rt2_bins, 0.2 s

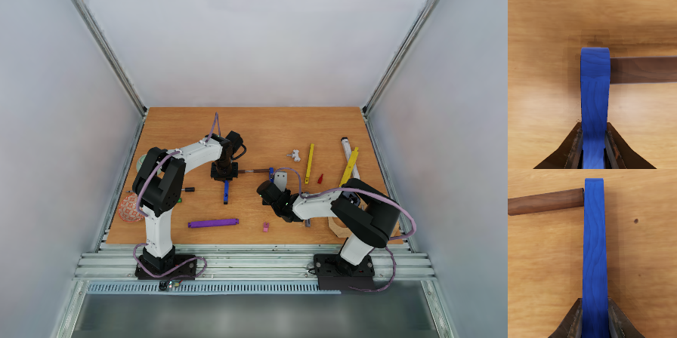R 285 -72 24, 70 10 -71, 0 -99 -14, 14. L 326 115 33, 1 1 -100, 0 -100 -1, 14. Camera -107 4 858, 51 0 -86, 0 -100 0

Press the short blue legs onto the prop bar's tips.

0 128 128 128 128 128 128 255 128 128 128 128 128 128 255
